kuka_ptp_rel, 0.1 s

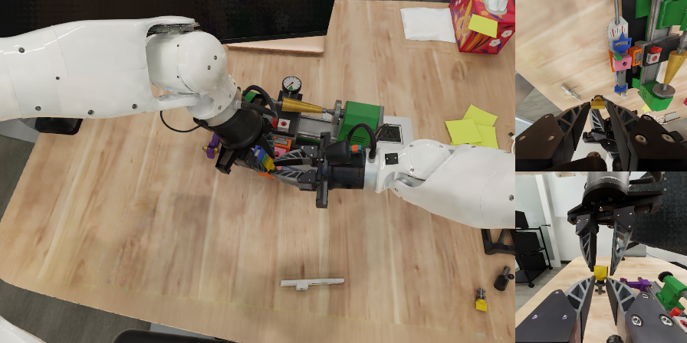R joints 10 -47 -52 -90 87 -38 40, 403 -10 212, 0 98 -20, 100 0 3, 17. L joints -26 -55 34 -98 126 -16 49, 403 8 238, -1 -47 -89, 94 -32 15, 28. Camera 81 -15 802, 47 6 -88, 13 -99 0

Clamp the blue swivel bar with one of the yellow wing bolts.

R: GRIP(1.3)
L: PTP_REL {A1 0.01, A2 -0.07, A3 -0.02, A4 0.09, A5 -0.01, A6 0.01, A7 0.04}
L: GRIP(16.3)
